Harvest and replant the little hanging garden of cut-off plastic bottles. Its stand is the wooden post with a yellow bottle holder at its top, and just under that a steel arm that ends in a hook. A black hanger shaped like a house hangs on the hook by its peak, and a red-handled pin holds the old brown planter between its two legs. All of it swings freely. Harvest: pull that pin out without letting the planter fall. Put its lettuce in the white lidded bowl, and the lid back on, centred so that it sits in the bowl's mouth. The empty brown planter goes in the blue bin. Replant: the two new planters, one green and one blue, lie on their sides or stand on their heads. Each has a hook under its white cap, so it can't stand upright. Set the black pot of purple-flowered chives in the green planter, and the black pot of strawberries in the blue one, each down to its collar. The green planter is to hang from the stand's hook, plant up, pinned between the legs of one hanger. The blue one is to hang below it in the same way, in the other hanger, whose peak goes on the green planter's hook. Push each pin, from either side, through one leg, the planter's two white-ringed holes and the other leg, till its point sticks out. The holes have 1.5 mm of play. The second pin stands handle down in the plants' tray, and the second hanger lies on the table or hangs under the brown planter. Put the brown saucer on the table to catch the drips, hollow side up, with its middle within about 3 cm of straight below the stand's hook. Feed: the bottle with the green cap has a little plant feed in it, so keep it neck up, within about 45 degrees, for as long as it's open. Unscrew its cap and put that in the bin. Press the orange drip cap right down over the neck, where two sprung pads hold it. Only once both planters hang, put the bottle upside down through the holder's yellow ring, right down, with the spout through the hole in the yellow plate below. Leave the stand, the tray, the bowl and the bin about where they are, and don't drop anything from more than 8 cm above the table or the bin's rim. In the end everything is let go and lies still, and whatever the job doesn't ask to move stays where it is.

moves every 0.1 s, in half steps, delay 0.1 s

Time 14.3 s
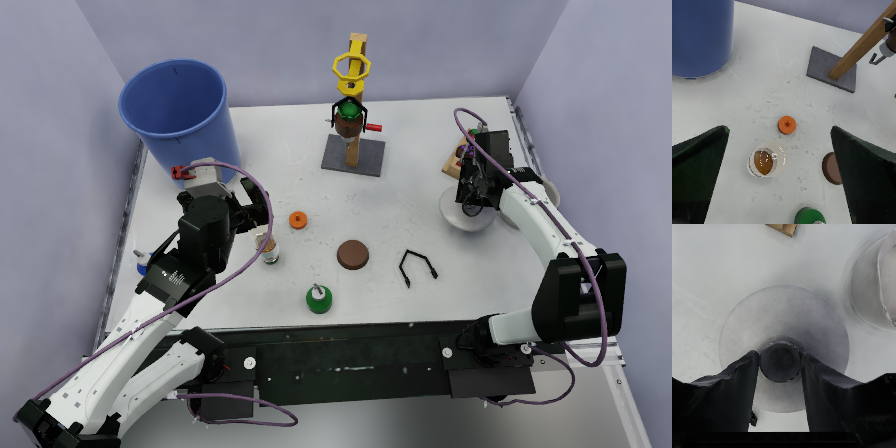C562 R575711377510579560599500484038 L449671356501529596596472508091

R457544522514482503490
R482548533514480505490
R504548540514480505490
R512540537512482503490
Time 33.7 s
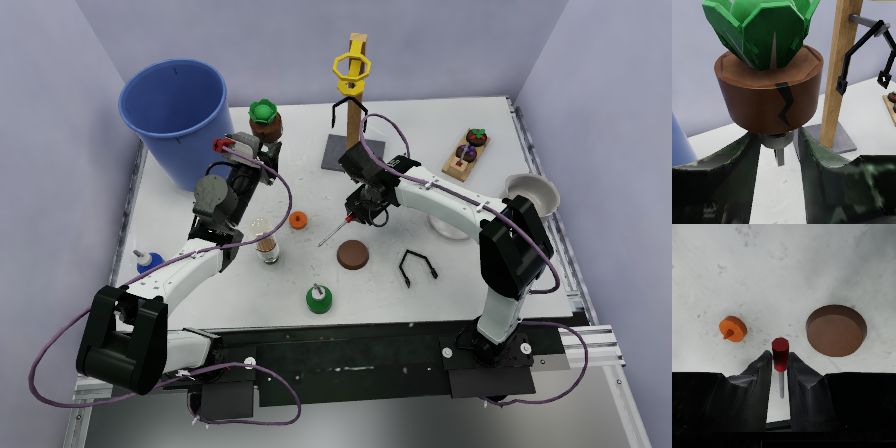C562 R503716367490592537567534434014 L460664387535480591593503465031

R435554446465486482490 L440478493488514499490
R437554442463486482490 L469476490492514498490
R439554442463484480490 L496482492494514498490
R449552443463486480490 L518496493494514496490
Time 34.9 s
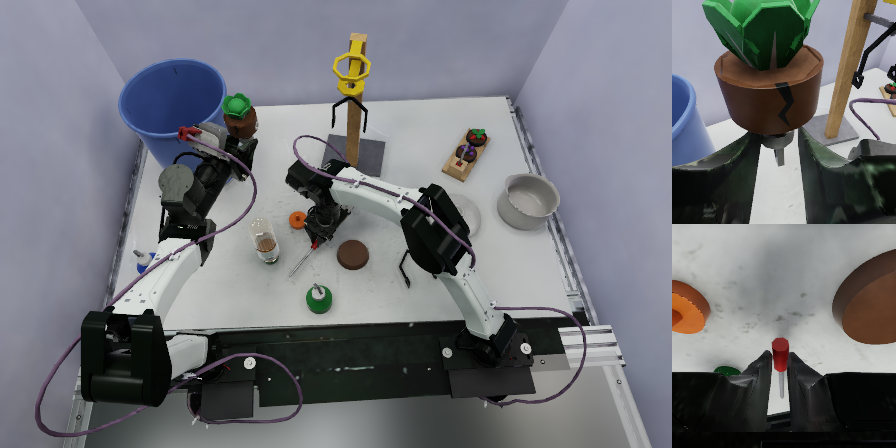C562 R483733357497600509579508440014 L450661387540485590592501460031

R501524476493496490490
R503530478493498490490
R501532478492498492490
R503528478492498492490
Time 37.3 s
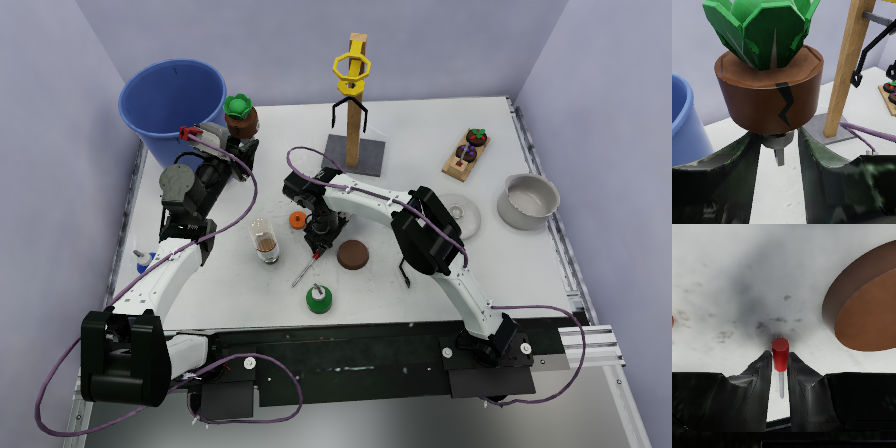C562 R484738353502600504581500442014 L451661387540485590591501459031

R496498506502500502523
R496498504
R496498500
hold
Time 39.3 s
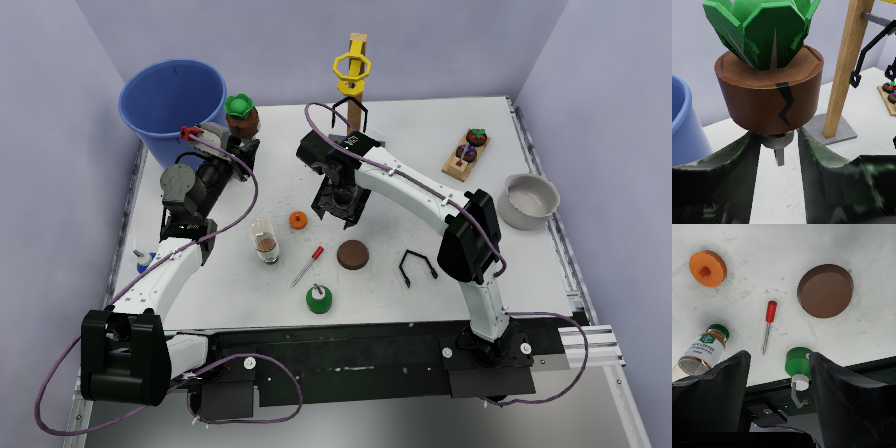C562 R495705358497597524592512462057 L453662387542485590591500458031

R575446512517474487500 L565514514496512496490
R573446512517472489507 L557504513498508496490
R577448512517472487507 L557500511500508494490
R583442515519470487505 L571502512498510494490
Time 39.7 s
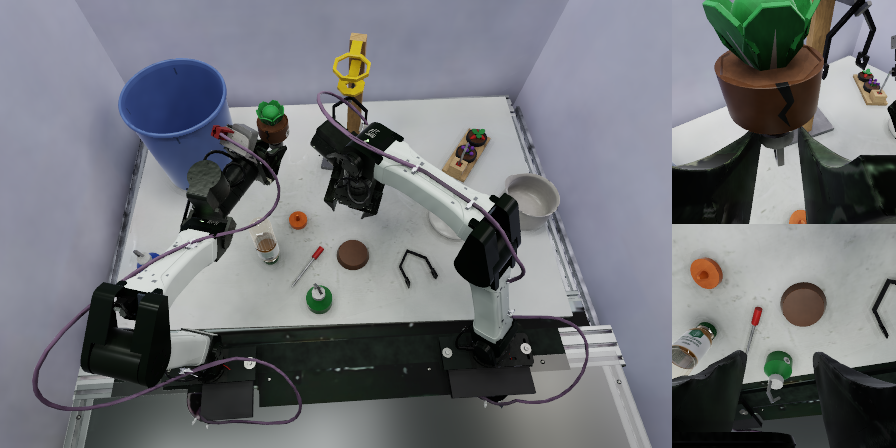C562 R504697360497595533596511476066 L466668389551489585586499449031

R571448514517476489500 L562504508498508494490
R571444514519474491506 L560508503496508494490
R571444514519472489506 L558508503496506494490
R577440514521470489500 L572510502496510494490
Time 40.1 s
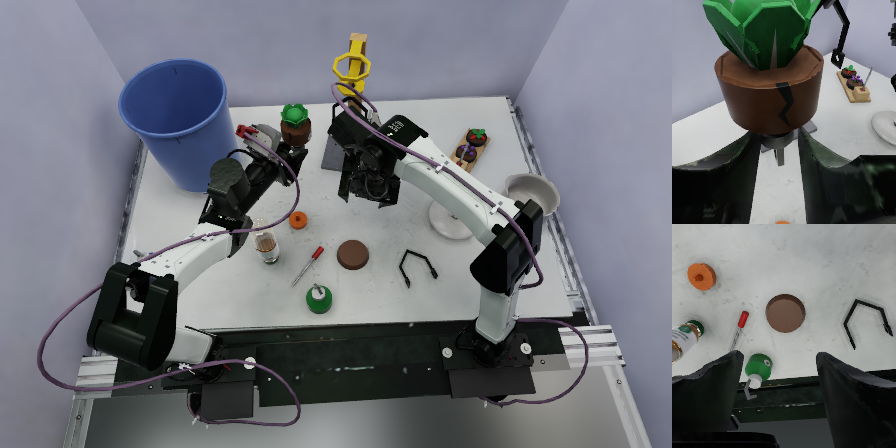C562 R512690362496592539599510488071 L478671389557491582582497443031

R565448516519474491500 L560508501496508494490
R567444514519474491500 L560512497494510494490
R565444516521472491500 L558510497494508494490
R571438520523470491500 L572512494494512494490
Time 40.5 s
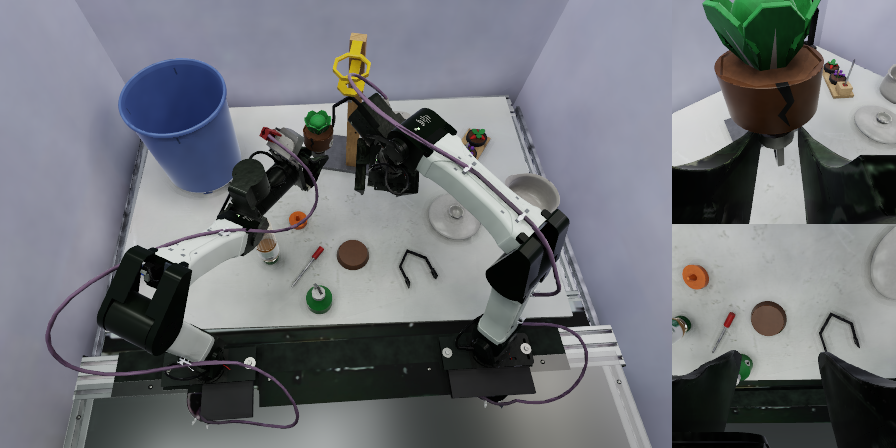C562 R520682364493589546600508500072 L489675388563494577577495437031

R561446518520474493500 L560508493496510494490
R559442517520474493500 L561514489496510494490
R555440517522470495500 L561514491496510494490
R559434521524468495500 L573516488496512494490
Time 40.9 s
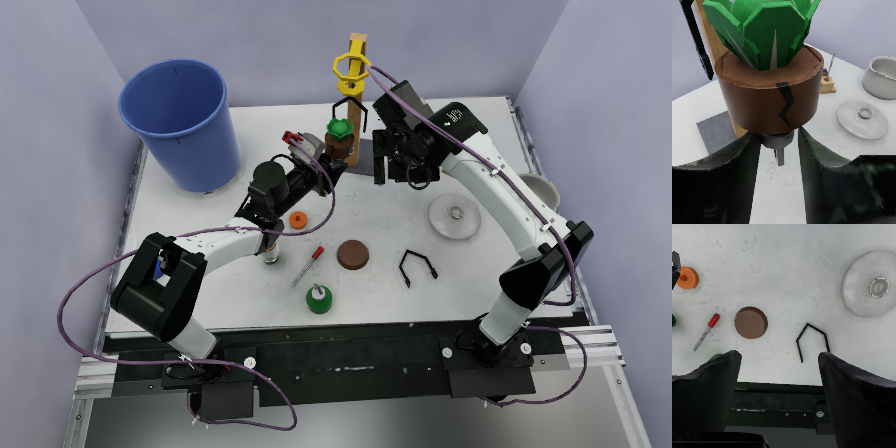C562 R528676366491586551599505509072 L499680386568496573573494432031

R549438519522472499500 L561510489496510496490
R529450512518478501500 L561512485496512496490
R508464508514484503500 L559512485496514494490
R498476508510488505500 L571518482496516494490
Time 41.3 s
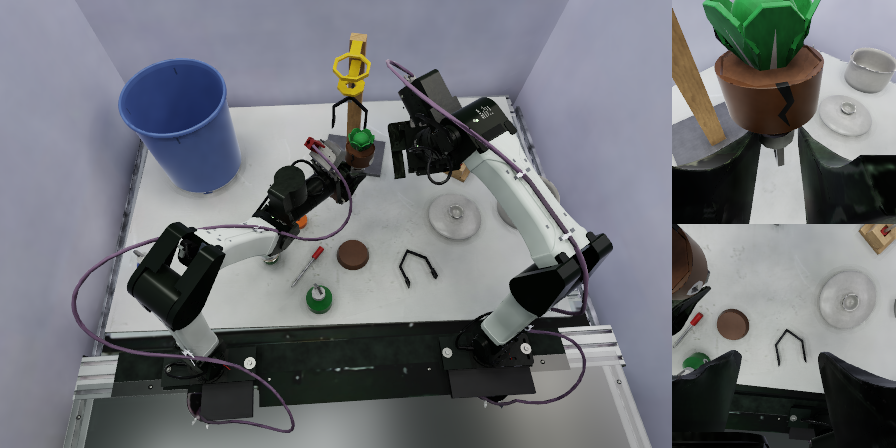C562 R536671368489583555598501518072 L510684383574498567567492426031

R498478508510492505500 L559516481496514494490
R498478508510494507500 L561518478496518494490
R498478508510494507500 L563512478498522492490
R498480508508496506500 L572510476500526492490
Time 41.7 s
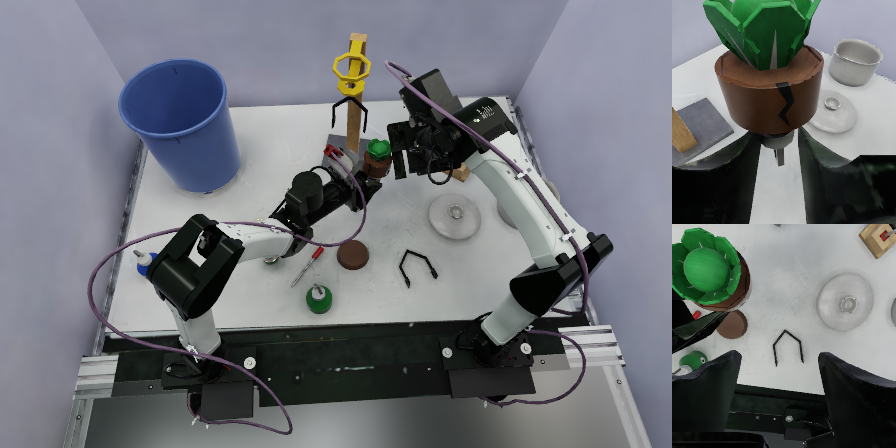C562 R536670368487582555598501521072 L520690381579499561560490421031

R500482506508498504500 L561508478500524492490
R502486504506500504500 L556506475502526492490
R502494502 L547500479505528490490
L543496482505526490490
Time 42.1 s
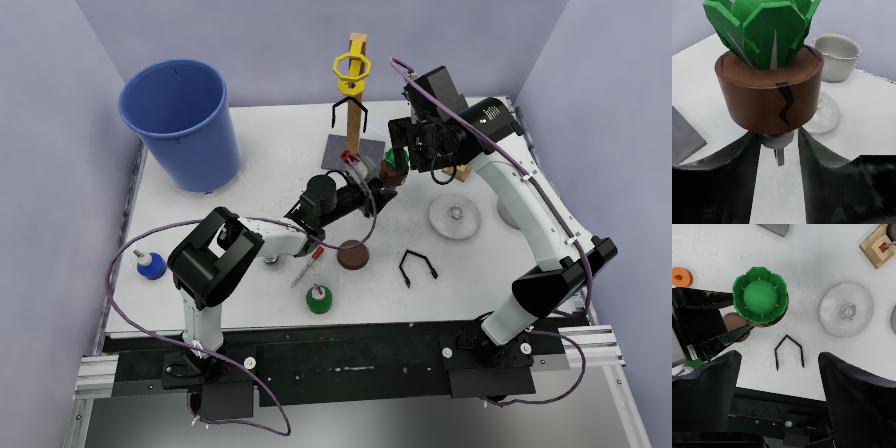C562 R536667369484580558597502523072 L529694378586498551551490414031

R500504500 L539496482504526492490
R500508498 L531494482502522492490
R500508498 L527492484506526492490
R500508498 L523494487509528490490
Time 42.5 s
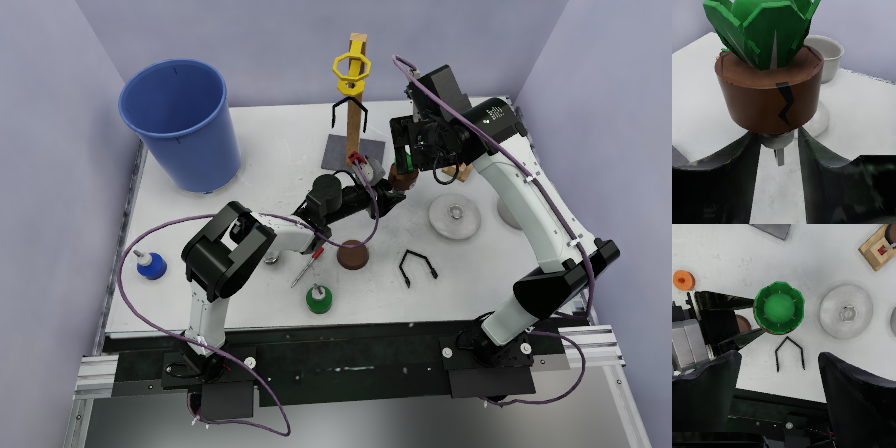C562 R536667369484579559597503523072 L534695377590495543542491410031

R500508498 L523496489511532491490
R500508498 L517496491508528492490
R500508498 L502492498514532493490
R500508498 L487488509521536491490
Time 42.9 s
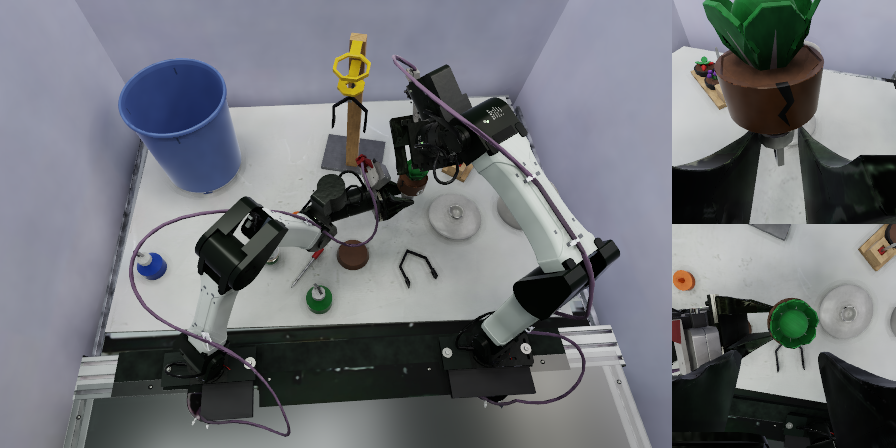C562 R536667369484579559597503523072 L539696374595491529528494404031

R500508498 L483488513517528491490
R500506498 L483494509510518495490
R500504500 L490496497502510498490
L496492494500506498490
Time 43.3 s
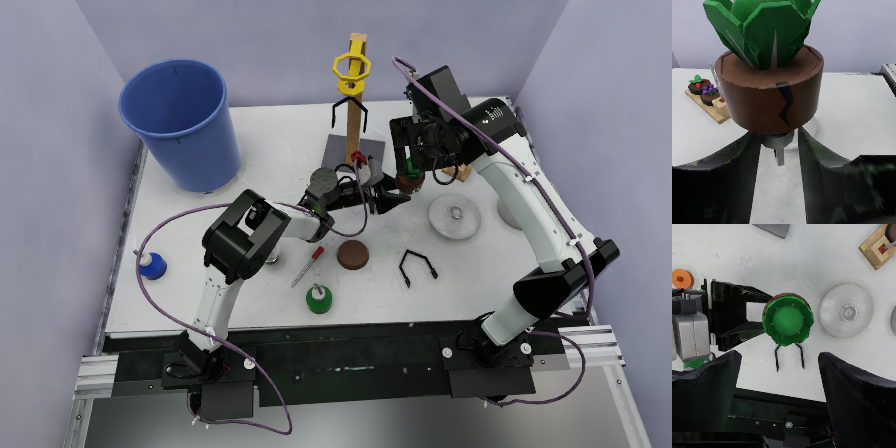C562 R536668369484580558597503523072 L538696376598485516517502401031

L496496500
L496498504
L496500504
L496500506
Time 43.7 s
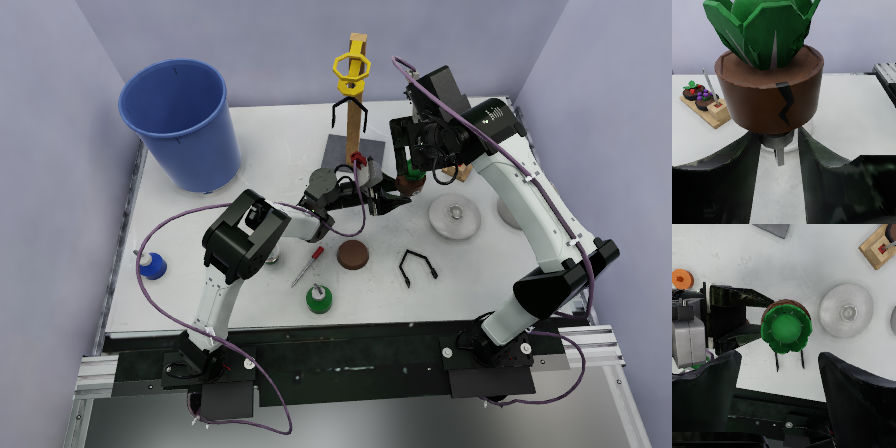C562 R536668369484580558597503523072 L538695375598484513514503401031

L496500506
L496500506
L496500506
L496500506
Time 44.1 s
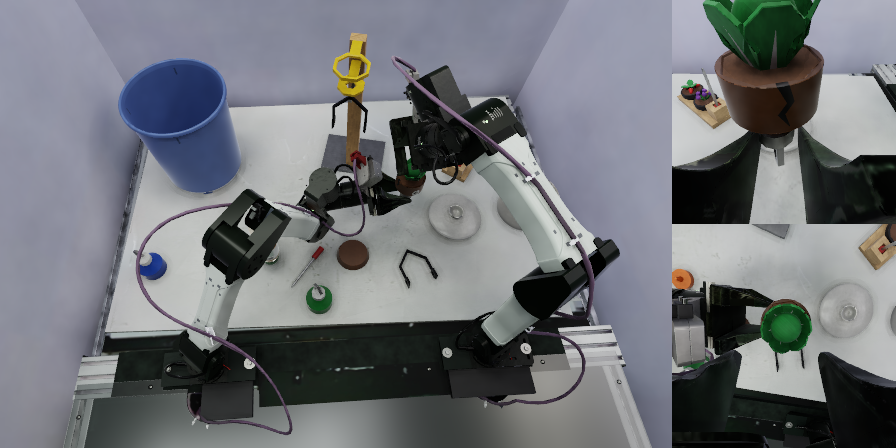C562 R536668369484580558597503523072 L538695375598484513514502401031

L498500504
hold
hold
hold
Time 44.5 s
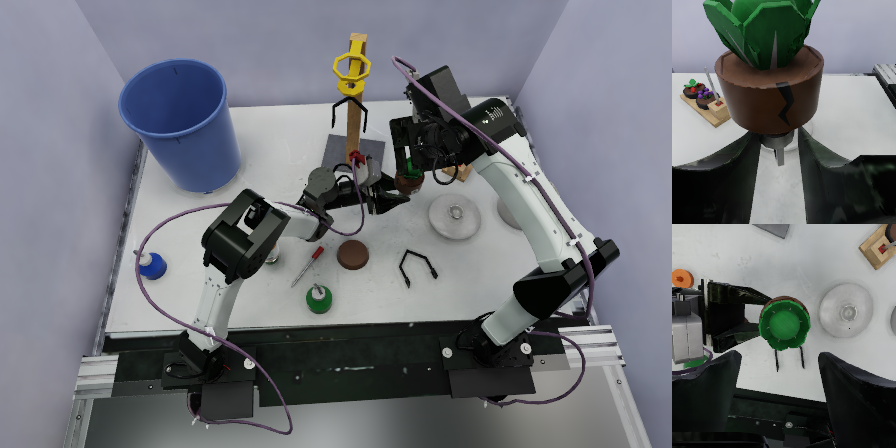C562 R536668369485580558597502523072 L537695375598484514514502401031

R499518510500502498500
R501530520500504498500
R501530522
R498526528504506500500
R498518532506506502500
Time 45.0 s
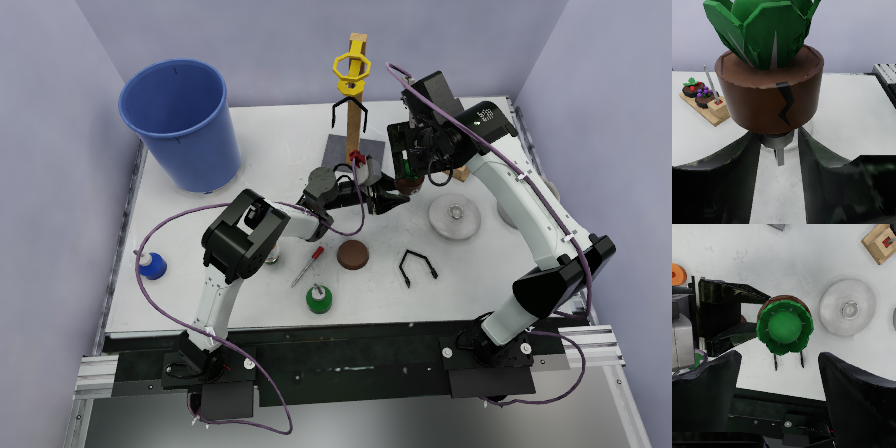C562 R536672369486582556597501522072 L537695375598485514514501401031

R500516532508506502500
R502510528506506502500
R500508526506504502500
R500508526506504502500
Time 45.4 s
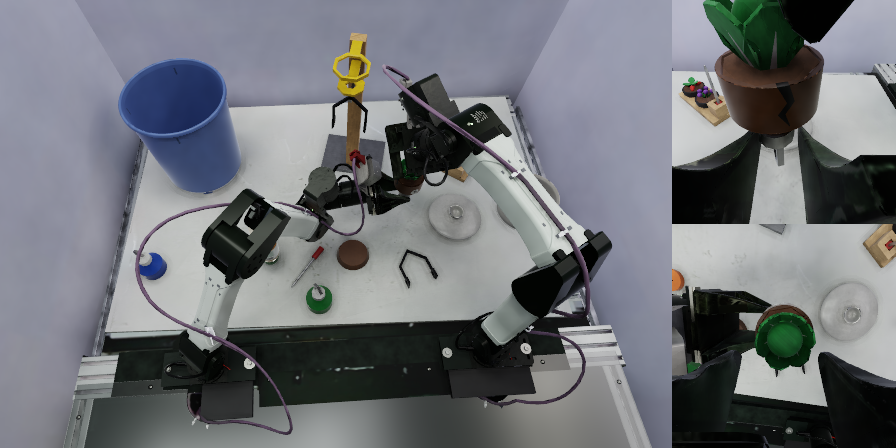C562 R535675372487582556598501521072 L537695375598485514514501401031

R500512526506504500500
R501514524506502500500
R501514524
R503508522506502500500
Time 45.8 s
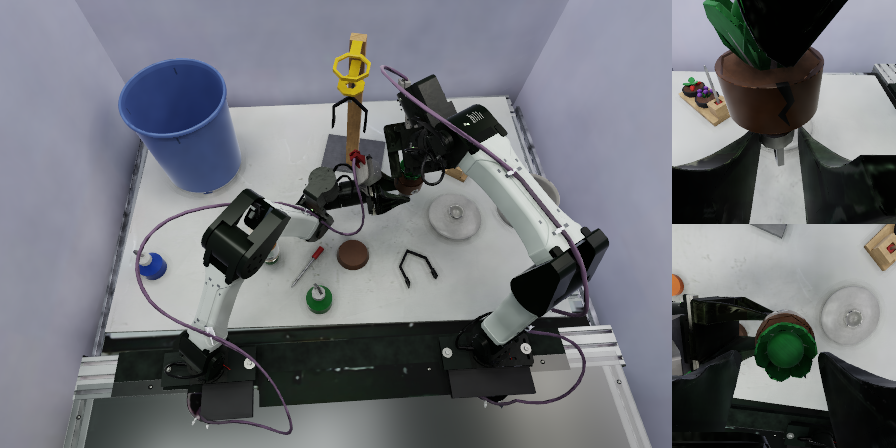C562 R535678373487581557598502521072 L537695375598485514514501401031

R503500518506502500500
R503498516
R503498514
R503498514
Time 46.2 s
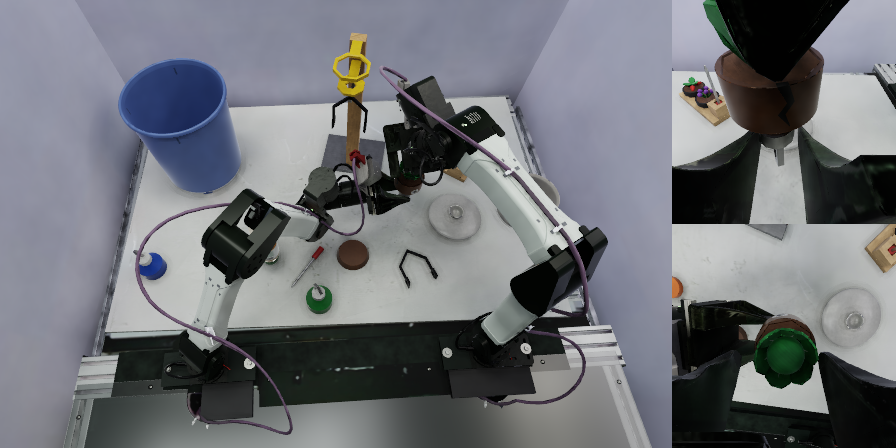C562 R535678374487581557598502521072 L537695375598485514515501401031

R505498512
R505498510
R506500508
R504500504
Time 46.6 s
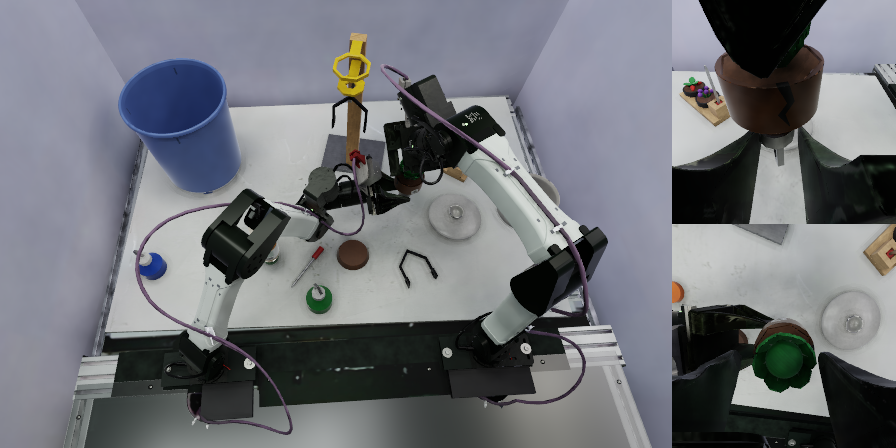C562 R535678375487580558598502520072 L537695375598485514515501401031

hold
hold
hold
R500500498500500500460
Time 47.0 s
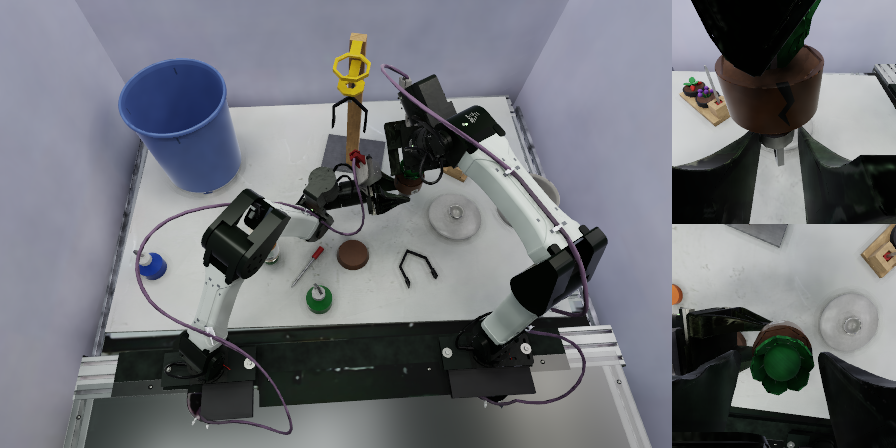C562 R535678376487580559598501520072 L537695375598485514515501401031

R500500498500500500460
R500500498500500500460
R500498498500500502460
R500500498500500500460
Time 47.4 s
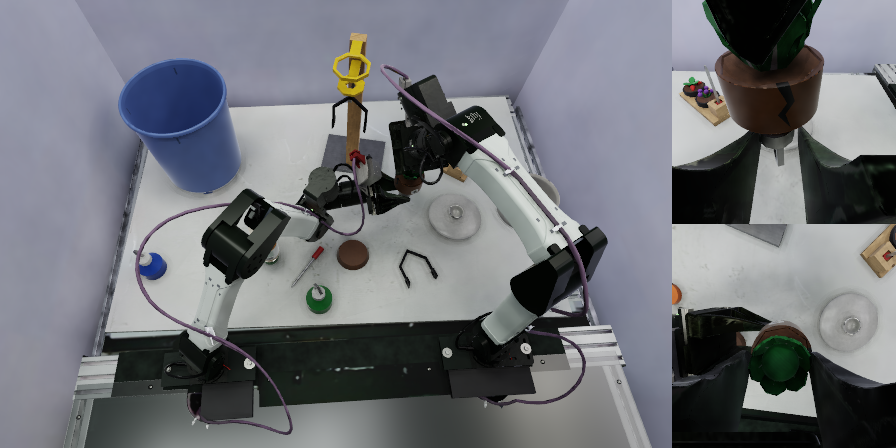C562 R535678376487580559598501520053 L537695375598485514515501401031

R500498498500500500460
R500498498
hold
R498478500502500502490
R496458502504500504490
R498448502
R498446500502500502490
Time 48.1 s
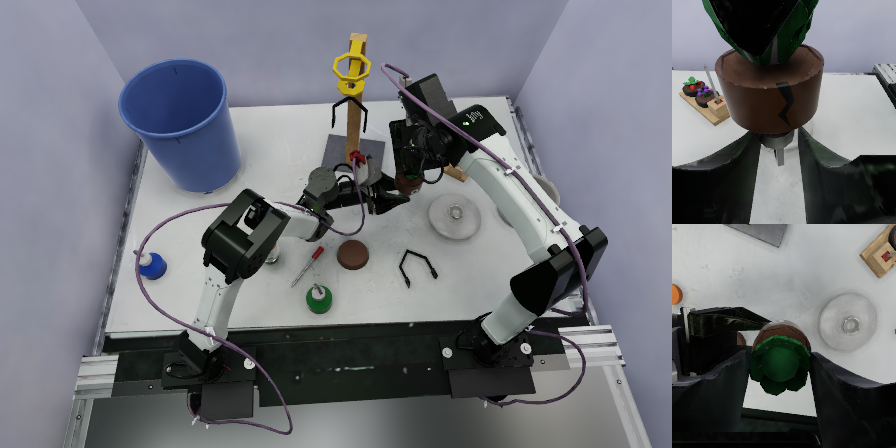C562 R535675376487579560598501520053 L537695376598485515515501401031

R500456498498500500490
R502466492492500498490
R530468496492506498490
R560466497492510498490
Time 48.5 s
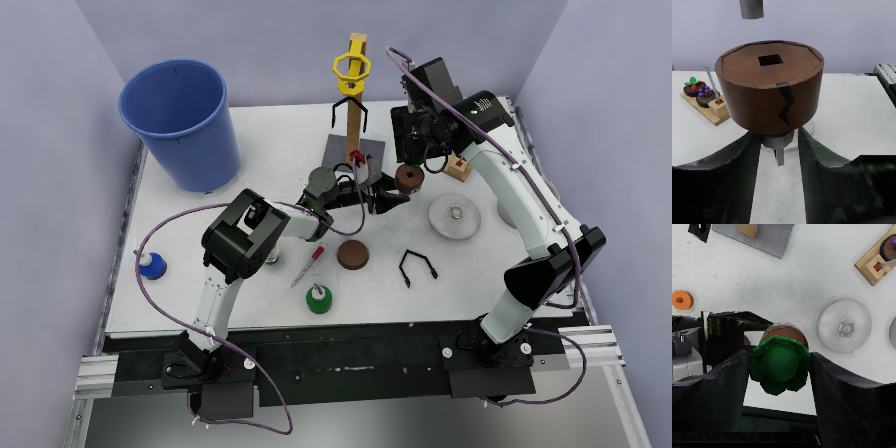C562 R535669377486578561598502520053 L537695376598485515515501401031

R582462501494514498490
R590470501494516500490
R586482501494514500490
R582496501492512502490
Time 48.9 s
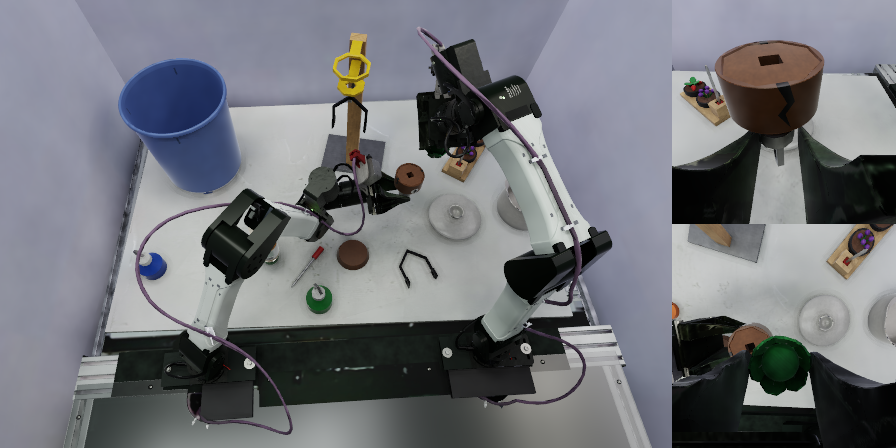C562 R547664380494578562600501509053 L537695376598485515515501401031

R580504501496510502490 L503472490498502502490
R576510500498508504490 L507442482496504504490
R572516498500508504490 L509416477494504508490
R548502501504504504490 L509422480494504506490
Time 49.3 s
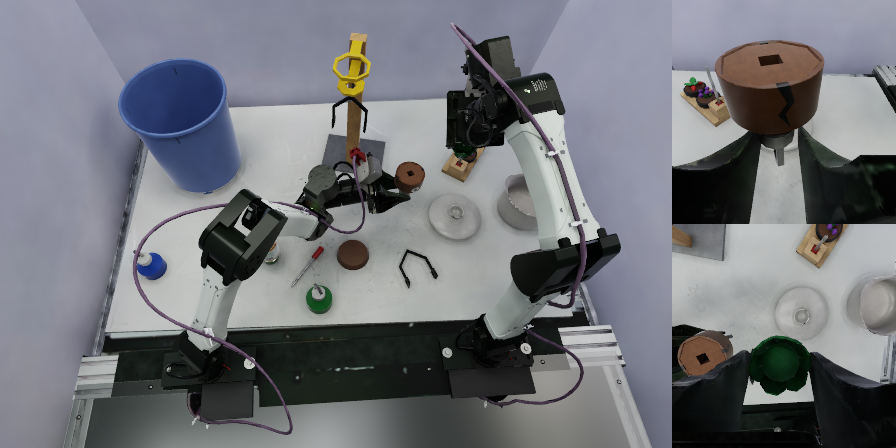C562 R562667381501582558600499499053 L537692375598486515515500401031

R544502507508504504490 L505426482494502508490
R543508511510504507490 L499444488489498509490
R557520511508506506490 L490454491483496513490
R545510511510506505490 L492464496487496511490
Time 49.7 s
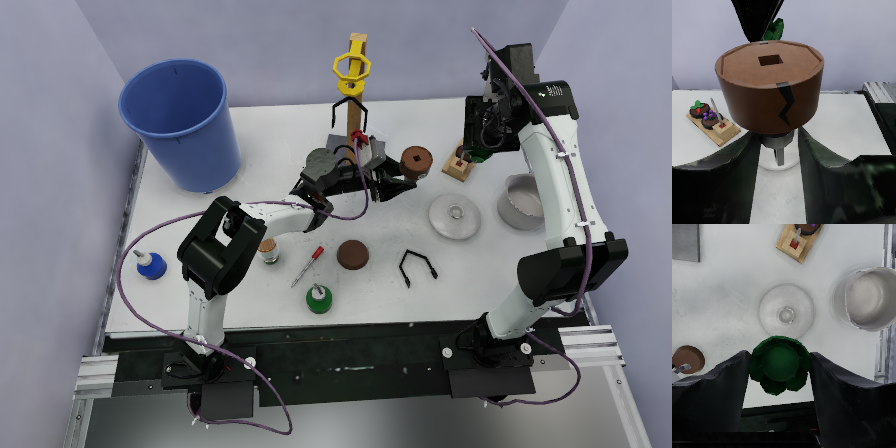C562 R572672382505583556600499493053 L537676372598485513514501401031

R541510516512504505490 L486450501489492509490
R539516518514504505490 L478446507490490507490
R551524517512506505490 L471440510490486507490
R543514515512504505490 L475452509492488508490
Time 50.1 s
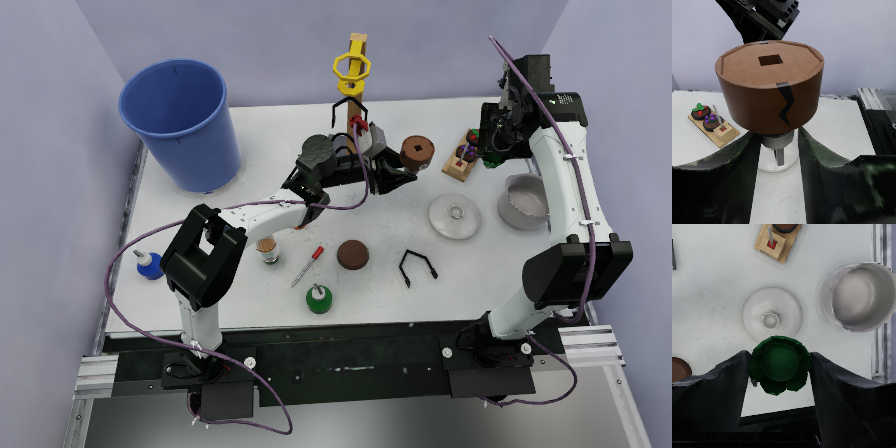C562 R583680383508583555599500485053 L535664370598487515515498401031

R539514518512504503490 L467448514492486506490
R539518520514502503490 L457452522490482505490
R549528521512506503490 L448450527490480507490
R541518518512504503490 L454460527490482505490
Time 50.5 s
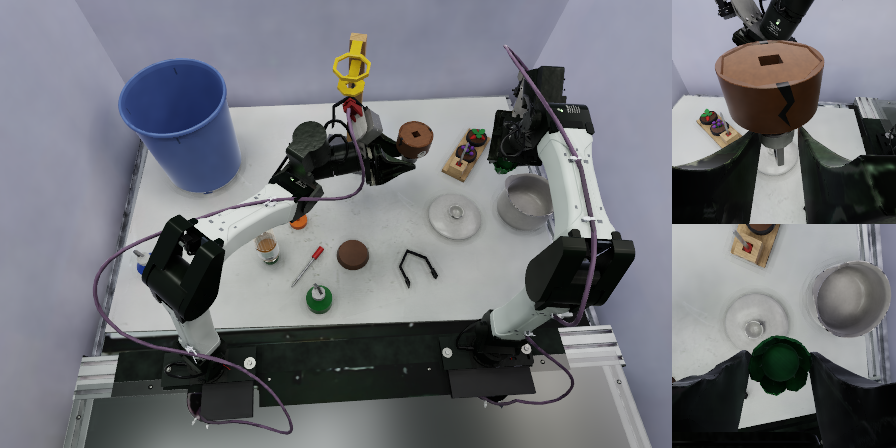C562 R591687384511583554598500480053 L531653370597488520519498402031

R541516522514504503490 L450454527492480506490
R541520524514504503490 L446458527490478505490
R549534523510506503490 L438456530488476505490
R541524520510504503490 L446466529490478505490
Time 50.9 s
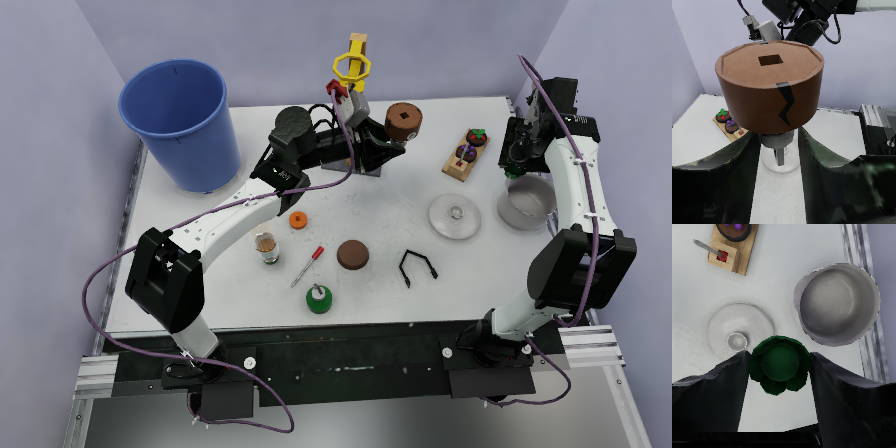C562 R598692385514582555597500475053 L525644371596487526525497403031

R541528526510504503490 L442464529490476503490
R544538529508504502490 L438468530490474505490
R554552529506506504490 L428468534488472505490
R543546525504504504490 L438476532488474505490
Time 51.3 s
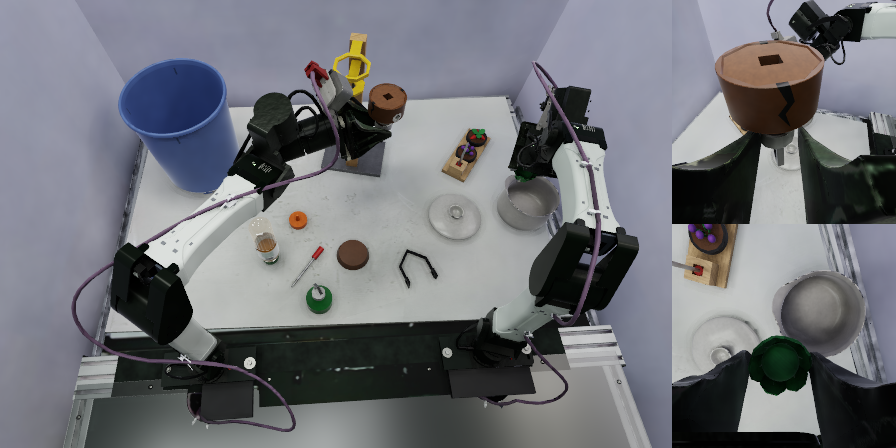C562 R606697387517581556595500470053 L517636373593487535534496406031

R545542527504504502490 L434476534490472503490
R544538529506504502490 L430482536488470503490
R556544529506508502490 L419484541486468505490
R545540523504506502490 L432490540488472505490
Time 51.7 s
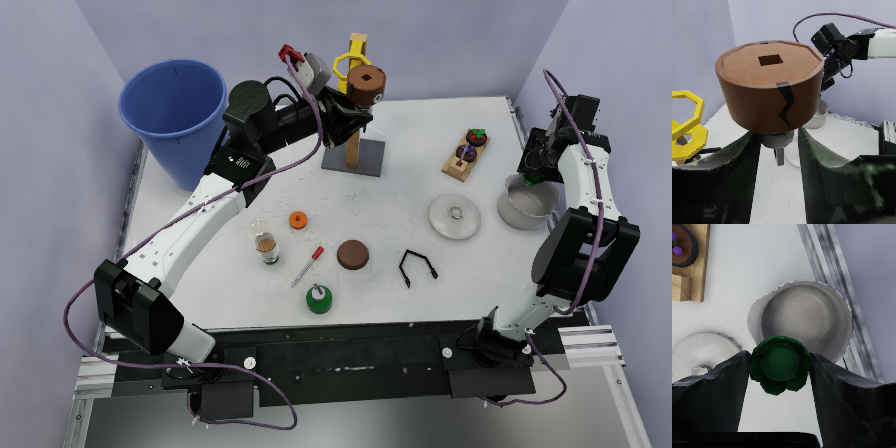C562 R614704389520581555594500465053 L508629376588488545545495411031

R533542520504504502490 L428490540488470503490
R521540519506500502490 L426496540488468503490
R521546521506500502490 L413500547484464505490
R519536517506500502490 L429502542486470505490
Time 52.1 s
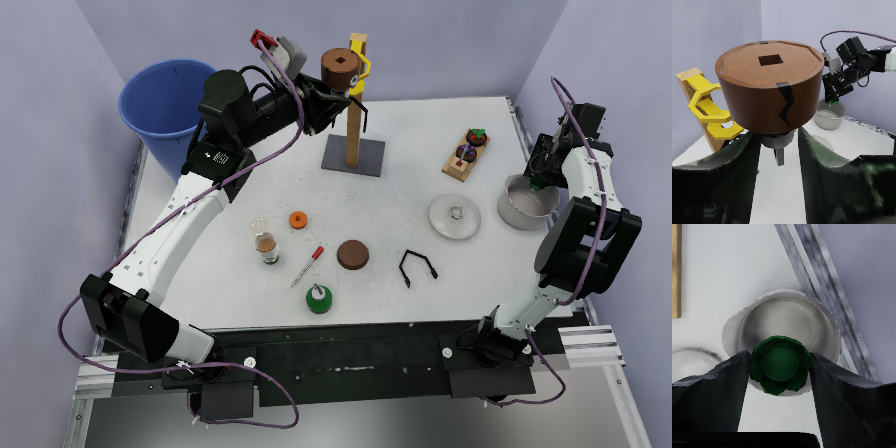C562 R620711390523581554592500460053 L497624380582489557556493418031

R511540517 L427504544488468505490
R501540516506496502490 L425512544486468505490
R497546518506496502490 L413518551486464505490
R497546516504496502490 L400520558484460505490
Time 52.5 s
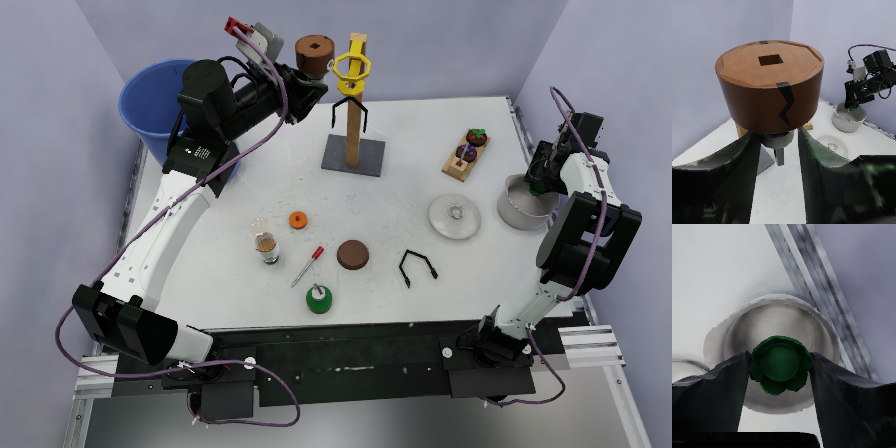C562 R623717390524581553591500459053 L487622385573492568567490427031

R497540516506496502490 L400524558486458507490
R497532516506496502490 L403526556484460507490
R497520518506496502490 L431526542488470507490
R497518518506496502490 L431534546486472507490
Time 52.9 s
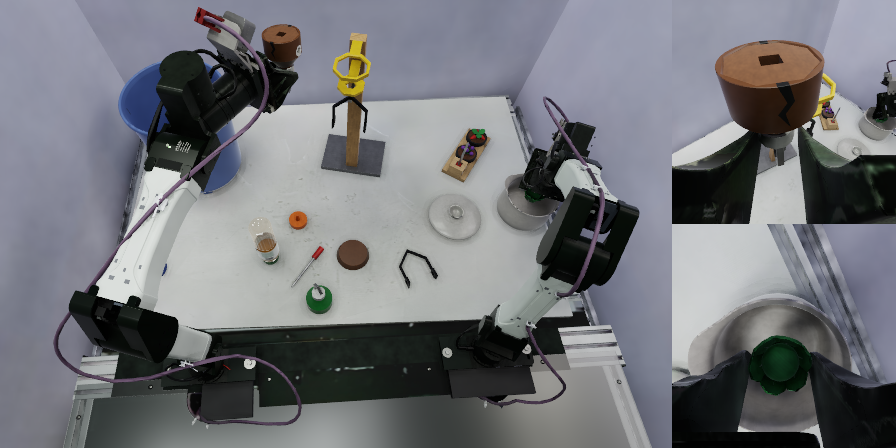C562 R623724390524581553591500459053 L472622392557497582581488443031

R495520514506496502490 L427544552486472507490
R493524512504496504490 L412550559483466509490
R493520510504496504490 L427548556486472507490
R495520512504496504490 L429558558481472509490
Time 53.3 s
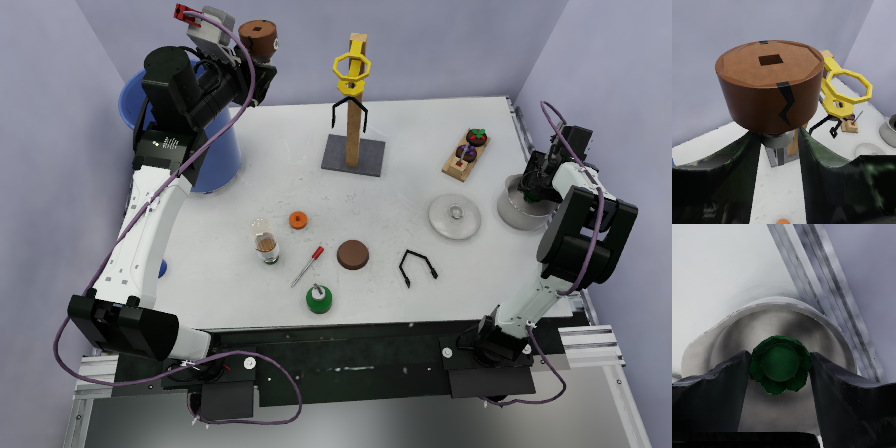C562 R623726390524581554591500459053 L462623396546500589588488454031

R495522512 L428568560479472509490
R495526512 L416572567479468509490
R495522510 L427566558481472509490
R496516508 L427570556481474509490
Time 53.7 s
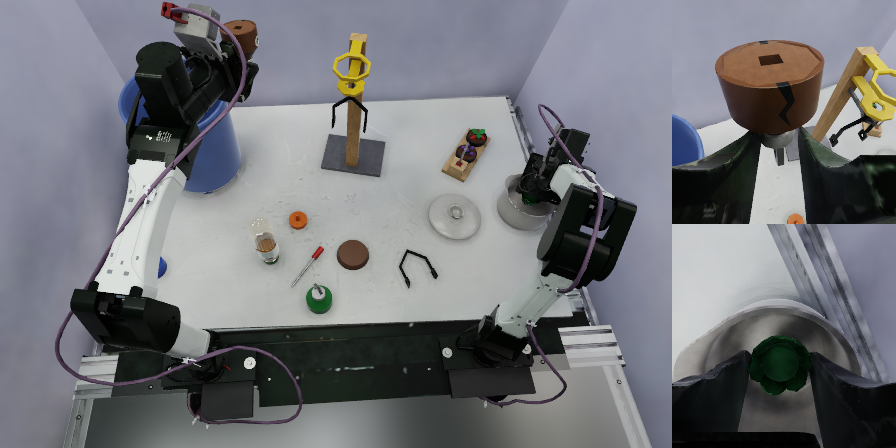C562 R623729391524581554591500459053 L452629402535507593593487466031

R495506510 L425570554481474509490
R495502510 L415572555479472509490
R495504510 L427566550482476507490
R496504508 L427570548481476509490
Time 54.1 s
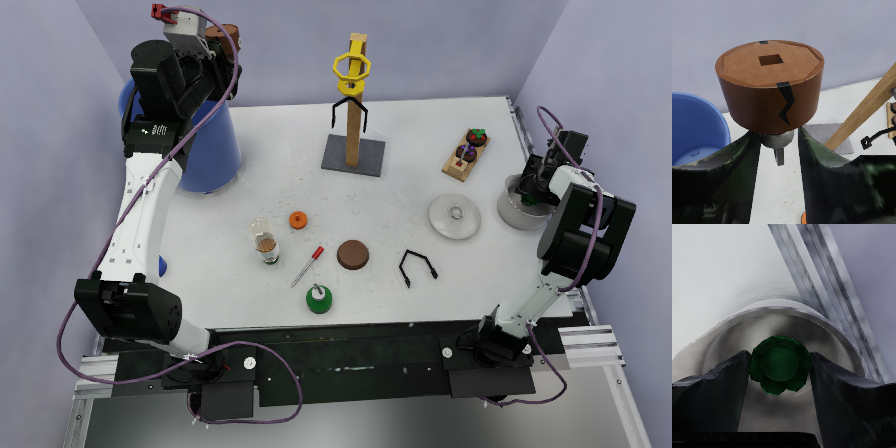C562 R623730391524580554591501459053 L444633406525512596596488476031

R496504508 L427576546479476509490
R498502504 L417580547479474509490
R498500504 L427572542482478507490
L424578540480478507490
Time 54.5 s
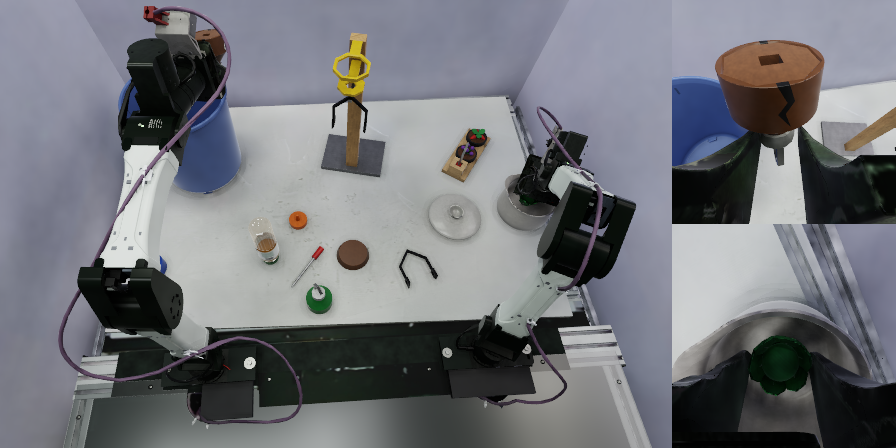C562 R622731391522580555592502460053 L435640410515518597599489487031

L424580538479478509490
L416586539479476509490
L428578534481480509490
L426582532480480507490
